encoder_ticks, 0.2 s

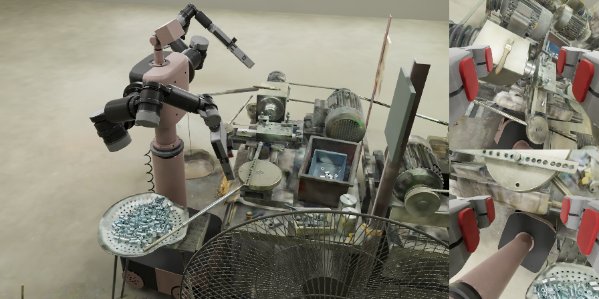R joints 24 79 131 80 -38 38 16, 358 -81 218, 12 34 -93, 34 -90 -28, 106. L joints 16 -54 66 123 20 94 -68, 261 496 454, 78 0 -63, 30 -87 38, 106. Camera 851 -1469 1318, -29 77 -56, 94 35 0
2322,2942,3538,2953,1617,2476,2225,106,2233,1439,2795,3452,2274,3114,1276,106

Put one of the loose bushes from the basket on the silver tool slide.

2327,2932,3530,2972,1532,2495,2121,106,2233,1439,2795,3452,2274,3114,1276,106
